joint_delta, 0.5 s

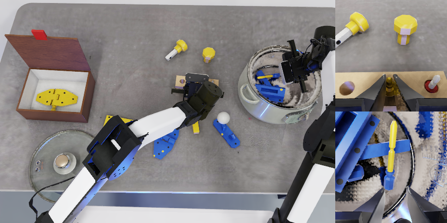R joints -14 129 116 -57 -19 -120, 512 -382 96, 35 22 -91, 88 26 40, 25. L joints -49 143 108 -1 -37 -24, 492 -103 53, 86 -9 -51, -10 -99 -1, 9. Camera 2 1 882, 41 0 -91, 1 -100 1

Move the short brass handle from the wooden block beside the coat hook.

R500500500500500500501 L500471524445500496491
